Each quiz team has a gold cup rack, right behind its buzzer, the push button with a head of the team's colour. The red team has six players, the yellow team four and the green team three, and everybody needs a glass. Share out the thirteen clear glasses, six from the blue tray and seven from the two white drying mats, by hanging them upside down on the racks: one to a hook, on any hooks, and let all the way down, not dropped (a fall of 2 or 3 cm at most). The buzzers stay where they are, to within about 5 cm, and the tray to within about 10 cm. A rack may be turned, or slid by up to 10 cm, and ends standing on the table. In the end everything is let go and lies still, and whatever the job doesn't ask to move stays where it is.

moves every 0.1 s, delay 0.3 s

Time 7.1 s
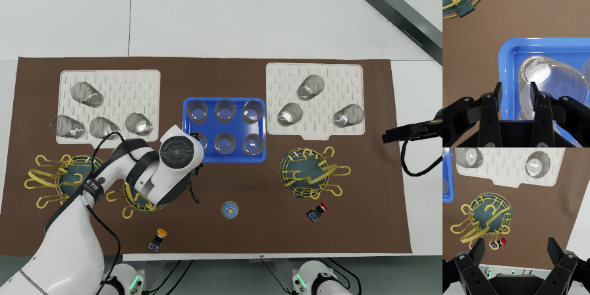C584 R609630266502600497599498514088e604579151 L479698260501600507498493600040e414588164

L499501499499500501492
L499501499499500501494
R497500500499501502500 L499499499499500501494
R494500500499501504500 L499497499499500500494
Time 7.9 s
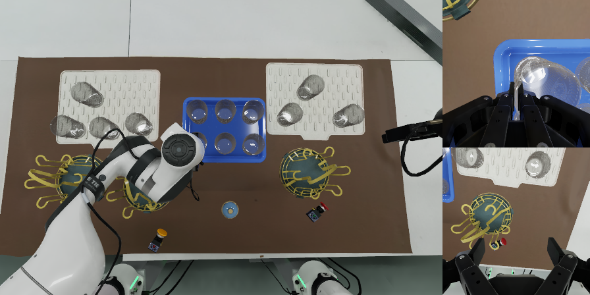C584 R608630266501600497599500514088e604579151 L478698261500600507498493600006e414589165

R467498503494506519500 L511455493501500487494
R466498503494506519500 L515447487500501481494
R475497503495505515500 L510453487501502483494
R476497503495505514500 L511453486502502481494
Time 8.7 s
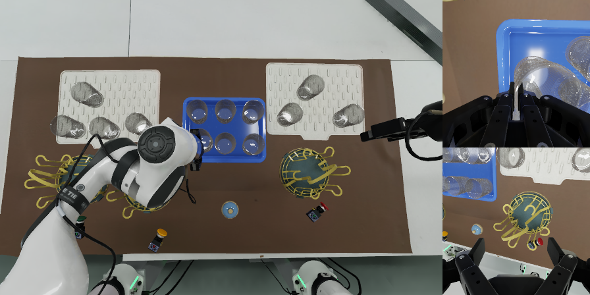C584 R591631265469595490595531505088e605580156 L484682261517598506496495600006e412585159

R478497501495504514500 L514468486504500481494
R476498500495505514500 L514468488505500481494
R472499499495505516500 L516468489504500478494
R466499498494506519500 L519467491504499474494
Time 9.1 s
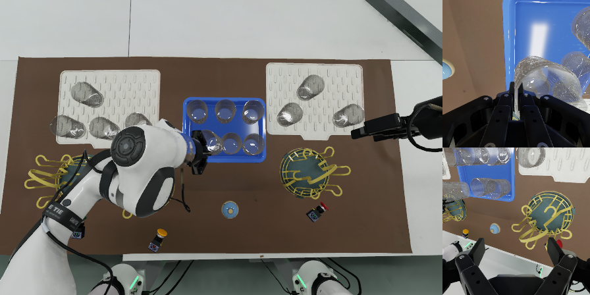C584 R583630266456589488590544501088e605580157 L491673258536593505496496600006e410583153

R465500497493506520500 L519468494505499473494
R465500497493506521500 L518469498505498473494
R465500498494507521500 L517469500505497474494
R465500499494507521500 L516469504505497474494
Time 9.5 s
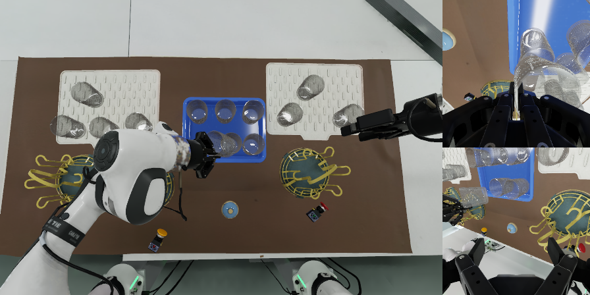C584 R576630266445582486583555496088e605580158 L498665256553585505496497600006e410582150

R465500500494507520500 L516469508505497474494
R465500500494508520500 L515469513505497474494
R464500501494508520500 L516470516504497473494
R462501501494508520500 L518470519503497473494
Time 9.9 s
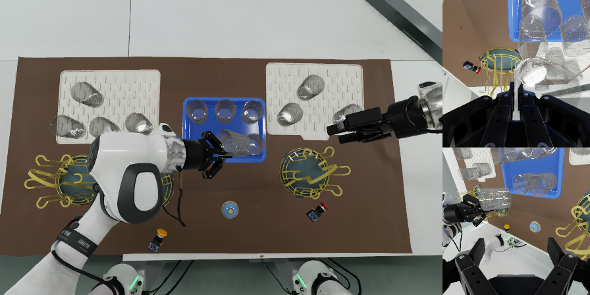C584 R564630265427567484568572488088e605581159 L508656257576564506495497600006e410582149

R461501500495507520500 L520469524503498472494
R461501500495507520500 L520468528503498471494
R461501500496507520500 L520467531503498471494
R462501500496507520500 L517470531503497472494
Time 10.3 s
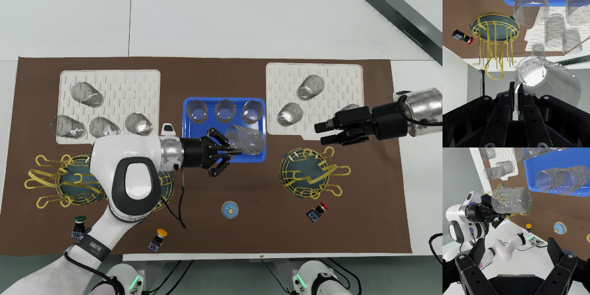C584 R554630265415550484552583479088e605581159 L514649259590543509492496600006e410582152

R462501500497507520500 L514472530503497474494
R464501500497507520500 L509476525503496478494
R465501500497507519500 L505479521503496483494
R469502502497507518500 L501482516503496488494
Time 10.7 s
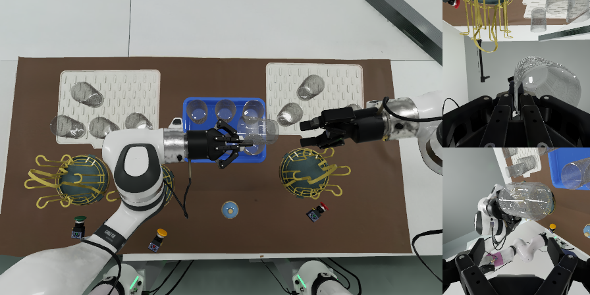C584 R543629265406531487533590470088e604581159 L521643264598518508492498600006e411585159

R472503504497506518500 L498484512503496492494
R479505508498505514500 L496485510503496494494
R485507512499505511500 L495485508502495495494
R492509518500504507500 L495486508502495495494
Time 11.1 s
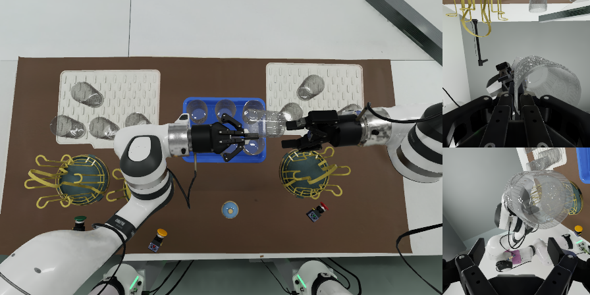C584 R533629265401512491514592464088e603581160 L524641268600505508492498600006e411588165

R495510523501503505500 L495487508502495495494
R497510526501502503500 L495489505502496497494
R497507527502501502500 L496493502501498498494
R497505527 L497496500
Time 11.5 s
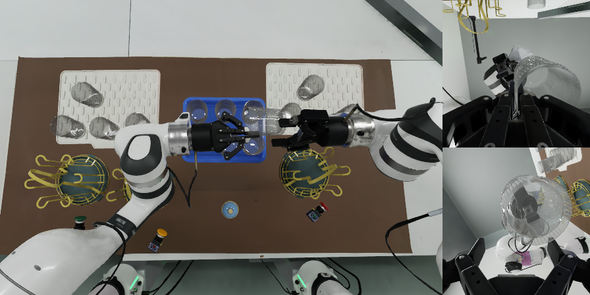C584 R529631267400503494505592461088e603582162 L524639269600503509491498600006e411589166

R497503522 L498497498
R497502519 L499498497
R497502517 L500499497
R497502516 L499501497
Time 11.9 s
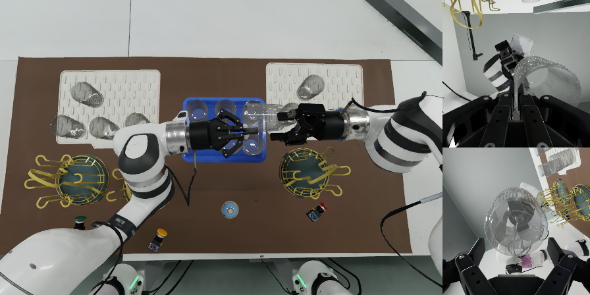C584 R529634272400502494504592461088e603584168 L523637271599500512488497599006e411589166

R497502516 L499502498
R497502515 L499503498
R497502515 L499503498
R497501513 L499502498
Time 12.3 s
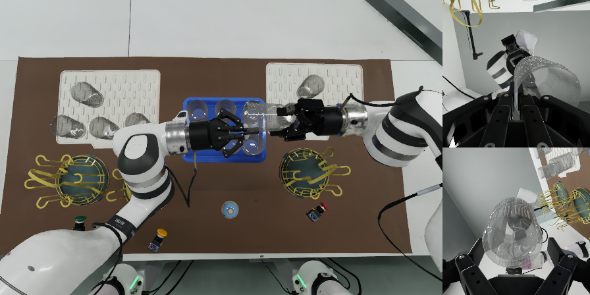C584 R529635275400501494504592461088e603585171 L523636271599499512488496599006e411588166

R497499510
R497499509
R497498507
R497498507
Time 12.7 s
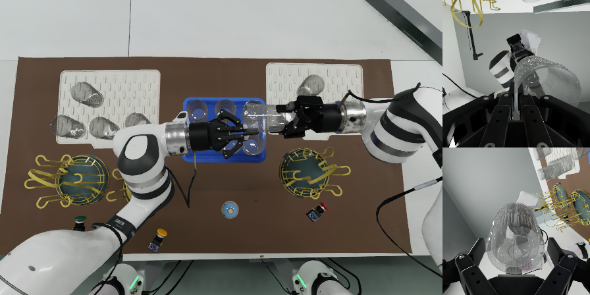C584 R529636277400501494503592461088e603586173 L523637271599500512488497599006e411588166

R497498507
R497498506
R497499505
R498500503
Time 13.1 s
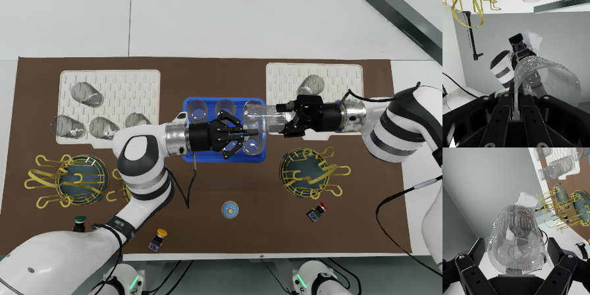C584 R529636278400501494503592461088e603587173 L523637270599500511489497599006e411588165

R499500502
hold
hold
hold
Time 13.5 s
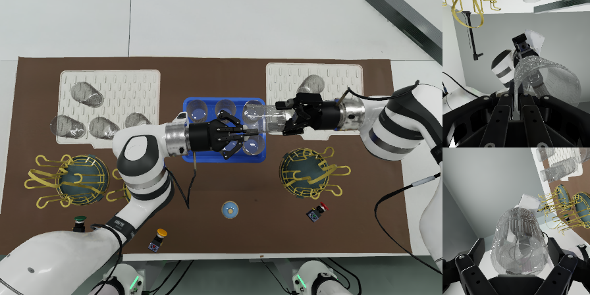C584 R529636279400500495502593462088e602587174 L523637270599500511489497599006e411588165

hold
R500500499499501500460
R500500499499501500460
R500500498499500500460
R499499497499500500460 L501502499
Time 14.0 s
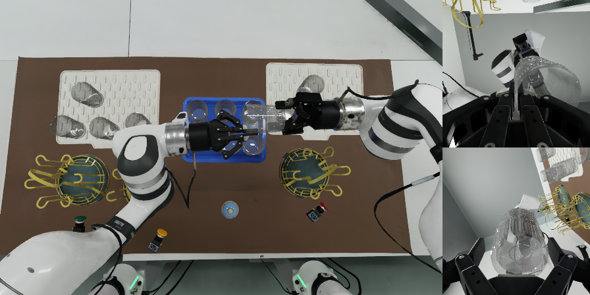C584 R528636279400500495502593463087e602588175 L523637270599500512488497599006e411588165

R500499497500500500460 L502503498
R500499497500500500460 L502503498
R500499497500500500460 L502503498500501501534
R500499497 L502503498500501501534
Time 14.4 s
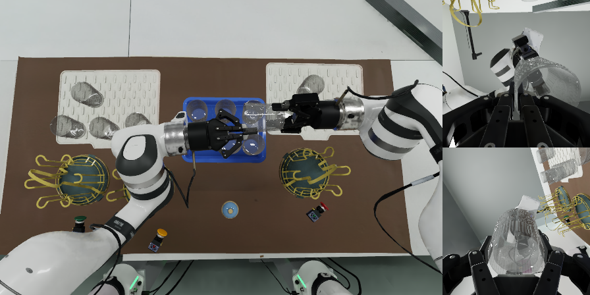C584 R529636280400500496502593462069e602588175 L522636271599499512488497599006e411588165

R502499497 L499503498500501501534
R504499497 L494503499500500501522
R509498498 L486503500500500501509
R514498498 L479503500
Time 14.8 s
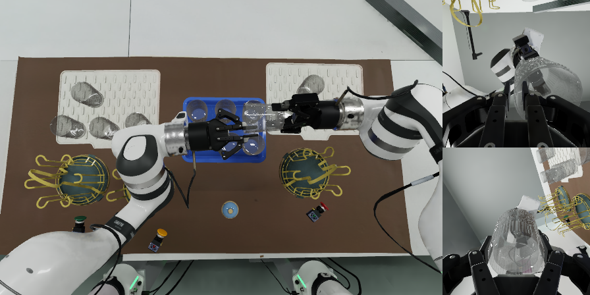C584 R528636280400500495502593462069e602588175 L523636271599499512488497599025e411588165

R518498497498501498490 L471504500500500502500
R521498494497502495490 L466505501500500505500
R523499489493504490490 L464511502500500510500
R524500483489507484490 L464516502499501514500
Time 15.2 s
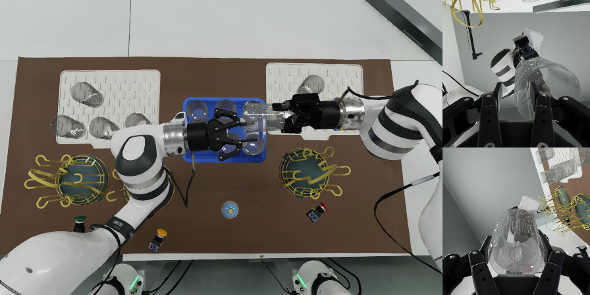C584 R529637280400500496502593462069e602588175 L522637271599499512488497599040e410588165

R524500478487509479490 L465521505499500516500
R523498473486511477490 L467525508498499518500
R520498469485511476490 L471529511498498519500
R518500468485512476490 L474530513498498520500
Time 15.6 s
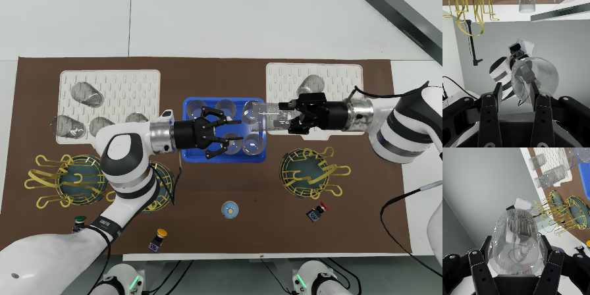C584 R534638280400509501507590456069e603585170 L512639272599507512488496599040e408586162

R516503469485512476490 L476530514499498520500
R515505470486512477490 L477528517499498520500
R515505472486511477490 L478526519499498519500
R515506473486511476490 L479525521499498519500
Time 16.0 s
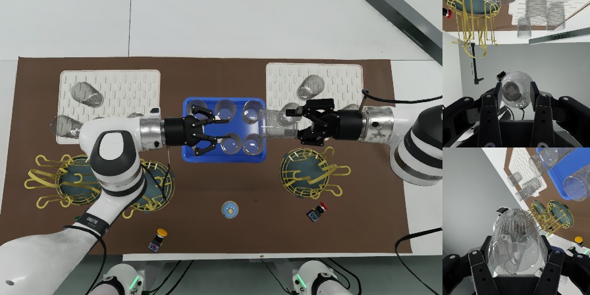C584 R540638275406532508521579443069e603580156 L504648274596524512488496599040e407586161

R516505474486512476490 L480526523499498519500
R516504475486512476490 L481528524499498519500
R516503476487513476490 L483530526499498519500
R518503477487513476490 L483531527500498518500
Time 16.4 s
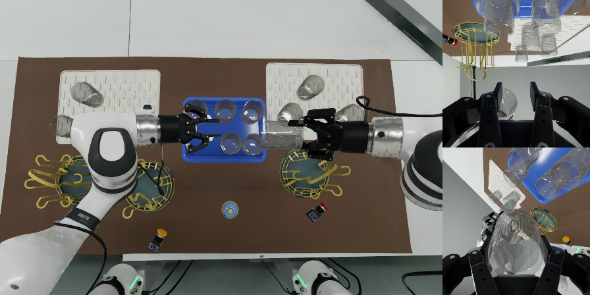C584 R543639268416554512531564429069e602577144 L498655276590542512488496599040e407586161

R519504478487513476490 L484532528500498518500
R521504478487513476490 L483532528500498518500
R522503479487513475490 L483531528499498518500
R523502479487513475490 L483530529500498518500
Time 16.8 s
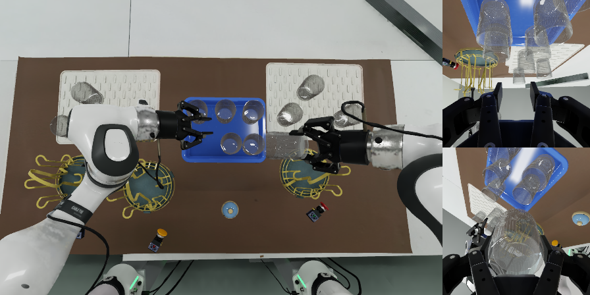C584 R546641261432573510535545418069e601577136 L491663279580558512488496599040e408587163

R523499480487512476490 L484528529500498518500
R523496483488511478490 L486526527500498517500
R521495489491509482490 L490521524500498513500
R521495491491509482490 L491518523501499512500
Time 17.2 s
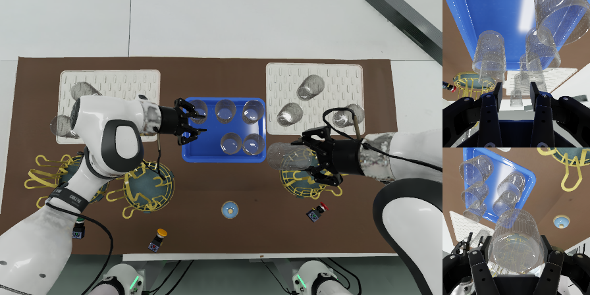C584 R549644254452588507533525409069e600577132 L486672283568572512488496599040e409588166

R521495492491509483490 L492516522501499511500
R519495493491509483490 L492514521501499511500
R517494498494507486490 L494511519501499508500
R516495500494506486490 L496509517501499507500
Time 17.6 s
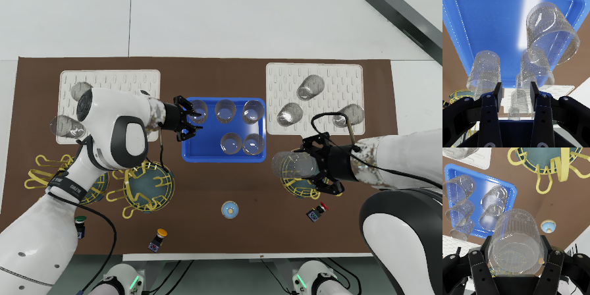C584 R552644249467595501528510405069e598577131 L482677286558580511488496599040e410590169

R517496501493507486490 L496508515501499506500
R517497501492507485490 L495508515501499506500
R516497503492507486490 L496507514501499505500
R515496505493506487490 L497506514501499504500
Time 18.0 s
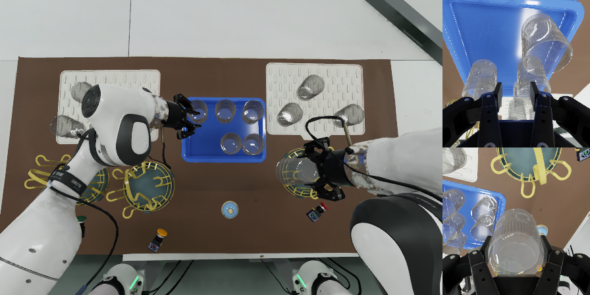C584 R554644245477597497524503403069e598577131 L481679288553584511488495599040e411591171

R514495508495505490490 L498505513501499503500
R513495510497503492490 L498504513501500503500
R513495510499502494490 L498504513501500503500
R513495509499502495490 L498504513501500503500
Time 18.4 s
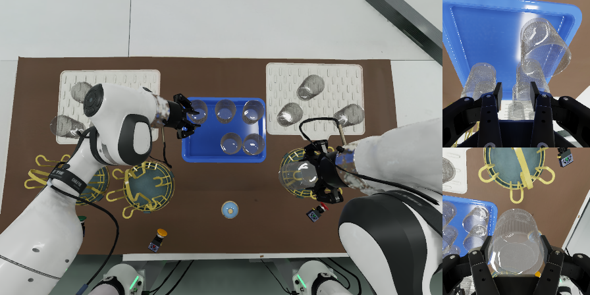C584 R556645242487599491519493402069e597577134 L480680288551585511487495599040e412592171

R513494508499502495490 L499504511
R512494508499502495490 L500504508
R509495507500502496490 L501502504
R505497506
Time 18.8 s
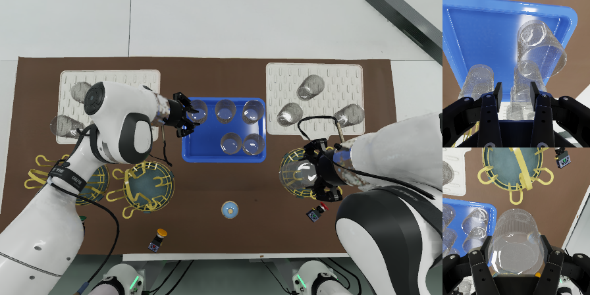C584 R556645243489599489518491402069e597577135 L480680289550586511487494599040e412592172

R502499503 L500498499
L499498497
L498498497
L498499496
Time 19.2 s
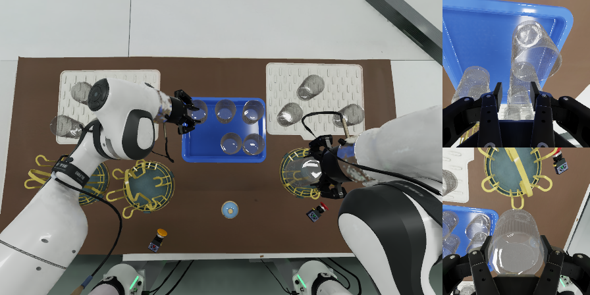C584 R559643245493599490515491402069e596577137 L480682292549587512487494599040e413594174

L498499496
L499499497
L499498497
L499498497
L499498497
L499499498
L498500498
L498501498
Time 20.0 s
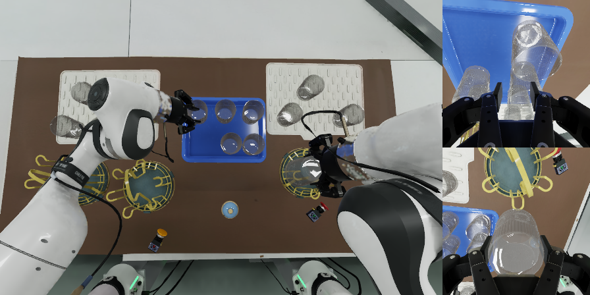C584 R559643245493599489515490402069e596577138 L480682292549587512487494599040e413594174

L499501498
L499501498
L499501498
L499501498
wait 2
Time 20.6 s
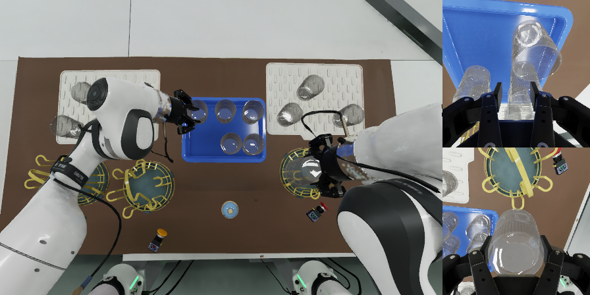C584 R559643245493599489515490402069e596577138 L480681292549587511487494599040e413594174

hold
hold
hold
hold
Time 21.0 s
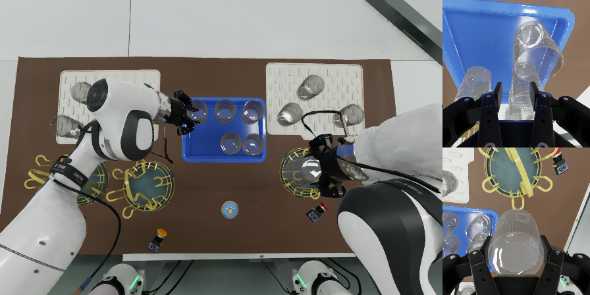C584 R559643245493599489515490402069e596577138 L480681291548587511487494599040e412593173

R501502499
R501502499
R497504499500500493490 L500501502500500502500
R493505499501500486490 L500501501500500505500
R488506499501500480490 L500503501500500511500
R483507500501500478490 L502503501499500515500
R486510503500499485490 L504502502498500518500
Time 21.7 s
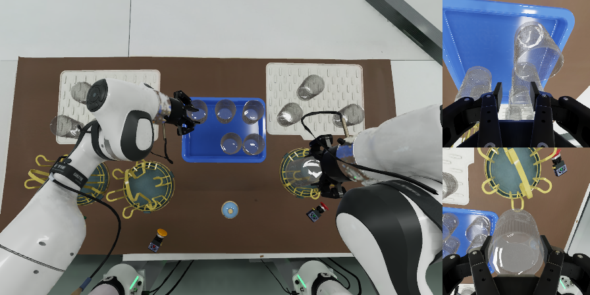C584 R559644245497599490515490402069e596577138 L479682291548587511488494599040e413593173

R491513507499500493490 L505502503498500520500
R499520509 L504504507498500521500
R505527510 L505508509498500522500
R506533508 L505515511498500521500
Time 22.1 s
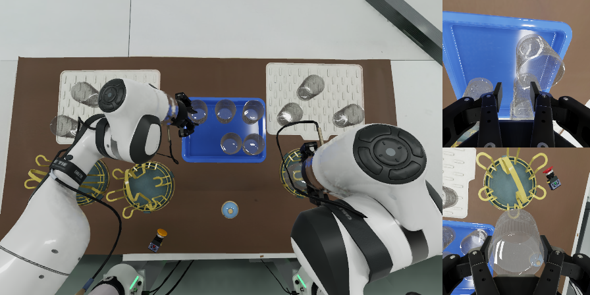C584 R556646242517598493513491401069e594577137 L478683289533594511488493599040e415594173

R506536508 L506522512498500520500
R505535506 L506530513498500516500
R505534506 L506535513498500512500
R506533505 L505535512499500508500
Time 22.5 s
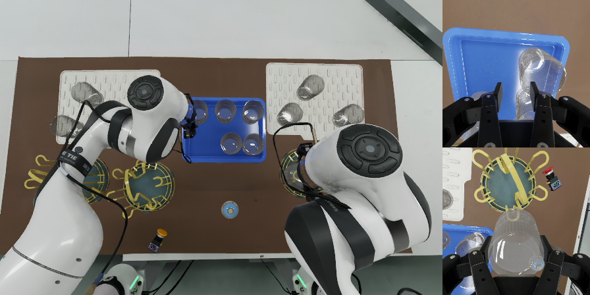C584 R557652241518598491512489401069e594577139 L477684288512599509489492599040e419596174

R507533505501499502490 L503533511499500505500
R508535504502499503490 L503524510500501503500
R508536503503499504490 L504517510
R507537502504498508490 L505510510
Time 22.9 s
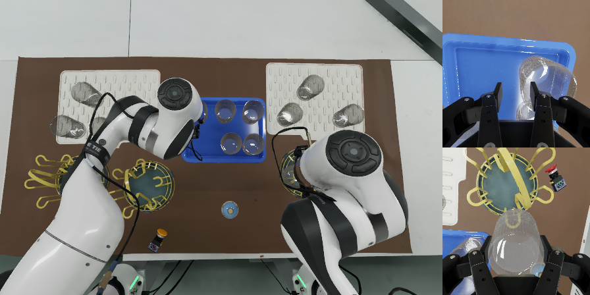C584 R559662241518598491512488401069e594577139 L478693288501600507490494599040e424601178

R505536500506497511490 L506506509
R504532499506498512490 L506504509
R503527497506498512490 L506504509
R501519496505499511490 L505504508
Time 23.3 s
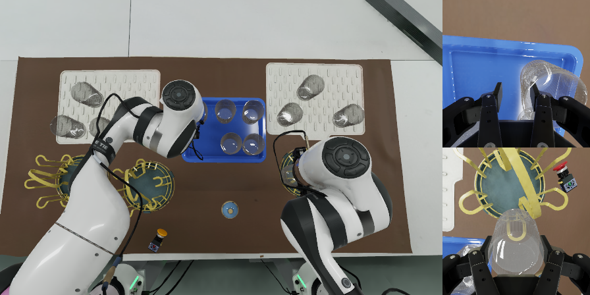C584 R561673242515599493512491401069e595577138 L477697289500600506490494599040e425602180

R498513497505499509490 L504504507
R497506499504499507519 L503503505500500500460
R497505498502499505519 L501501503500500500460
R497505498500499504519 L500499501500500500461
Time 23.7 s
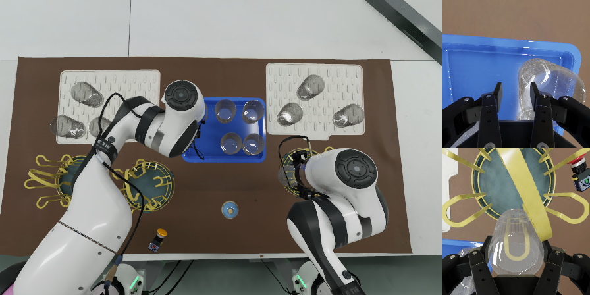C584 R563682242507600498514497401069e595577136 L478698290499600507491493599040e426603180

R496505499500499504514 L499498499500500500477
R495501500500499505500 L499498498499500500493
R494498501500498505500 L499498498499500500493
R496490501500499504500 L499496498499500500493
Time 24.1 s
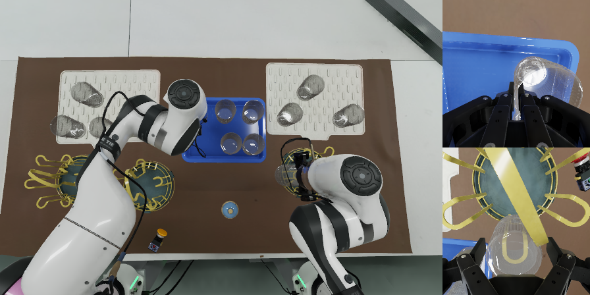C584 R564683241505600500513499401086e595577133 L479699292499600507491493599007e427605182

R496483501 L499495497
R495472500 L499489497
R495463499 L499484497
R494456499 L500472495500500497493
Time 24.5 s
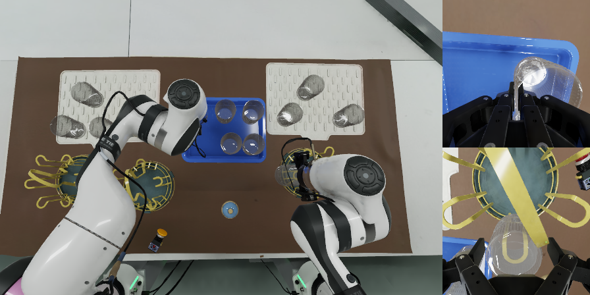C584 R564682241503600500514500401087e596577133 L479699292499600507491493599007e427605182

R494453500 L501463492500500494493
R489452502500497505500 L503449484499500487493
R485453504501495507500 L506439477498500480493
R473455508504492513500 L508432469498501475493
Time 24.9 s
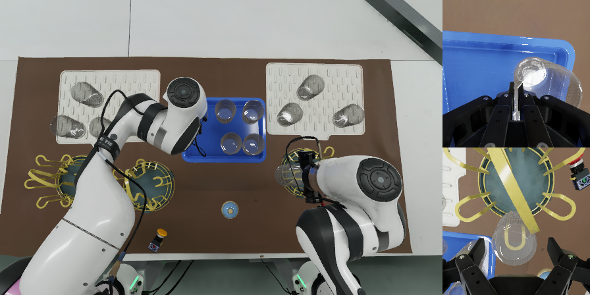C584 R564673241503600502513501401087e596577129 L479696292500600508491492599007e426604181

R464457511506490517500 L508430463498502473493
R458463514507488519500 L508437461499502473493
R455468516508488519500 L509445463500501475493
R458476517507490516500 L509458467500501478493
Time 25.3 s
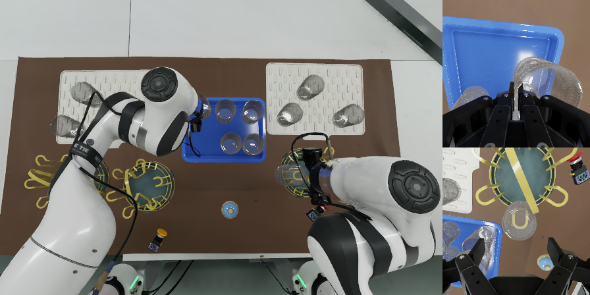C584 R560660243496600506517506402087e596577125 L482680291516598509488493599007e422598176

R457480518508490517500 L510465469501501479493
R455481520508489518500 L511468471501501478493
R460484518507490516500 L509473475501500480493
R460486520507490516500 L508473476501500479493
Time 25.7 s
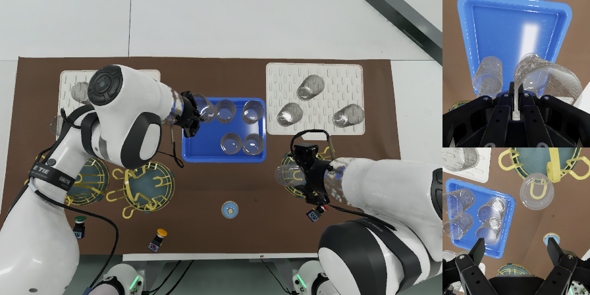C584 R548650246478597512526518405087e598578123 L484663284537592509488496599007e415590167

R456486522508489518500 L508472475502500477493
R462490520507491515500 L506476478502500481493
R461492521507490517500 L505477478502499480493
R458491523508488519500 L506474477502499477493
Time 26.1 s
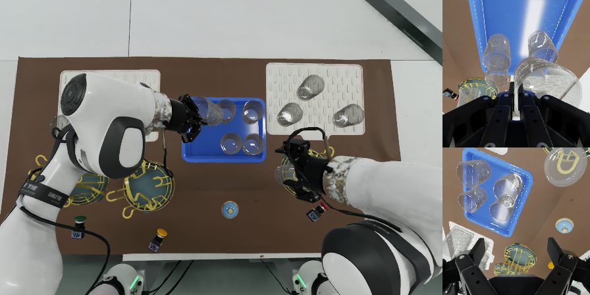C584 R537644249462591518531531410087e599577123 L488655280555583508488498599007e411587162

R455490524510487521500 L507473477502499474493
R456490525511486522500 L505474477502499473493
R458491524511486522500 L504477478502498473493
R460491523511486522500 L503478478502499472493
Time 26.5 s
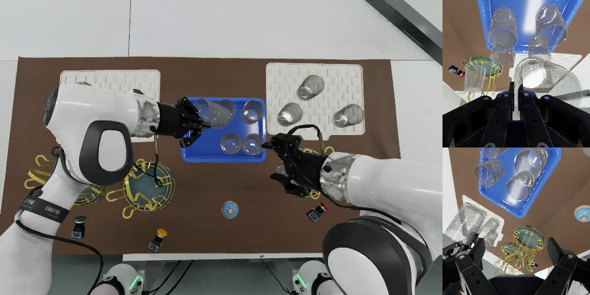C584 R526639252444580520533544417087e600577126 L491649276571570508488500599007e409584158

R463491523511487522500 L502480478502499472493
R465491523512487522500 L501480480501499472493
R468491522512487522500 L500481482501499472493
R469492520512486522500 L499481484501499472493
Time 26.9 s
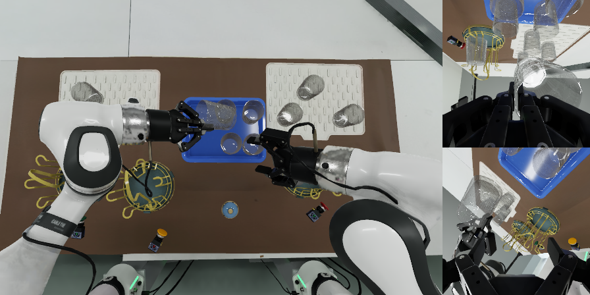C584 R516636255425563519532561427087e601577131 L494643273587549510488501599007e407583154

R472492519512485523500 L497483486502499473493
R474492518512485523500 L496485489502498474493
R477494518512485523500 L496488492501498479493
R479495518512486523500 L496491495501498483493
